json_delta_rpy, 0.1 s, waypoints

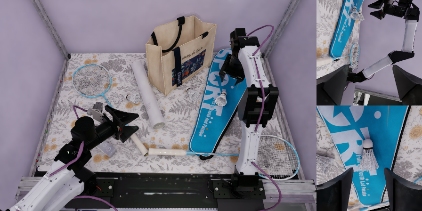R 460 -308 141, 23 -12 -97, -46 -89 0, 55. L 196 104 238, 69 -70 -21, 13 -16 98, 79. Camera -176 -14 975, 51 4 -86, 2 -100 -3

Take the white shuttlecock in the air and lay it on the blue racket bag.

{"done": true}
